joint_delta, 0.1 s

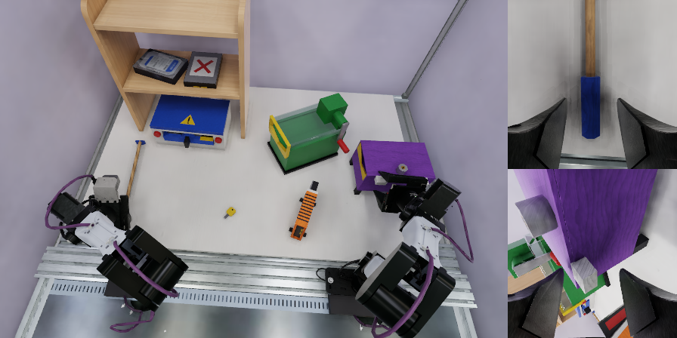R joints -38 58 21 -5 -32 67, 271 -366 115, 83 3 -56, -56 2 -83, 61. L joints 60 48 16 -32 33 49, 143 412 33, 66 5 -75, 7 -100 -1, 51. Camera -180 0 888, 52 2 -85, 6 -100 2

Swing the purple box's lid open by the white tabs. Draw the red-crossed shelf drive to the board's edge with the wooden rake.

R542549531561536535499 L499524482546498497499
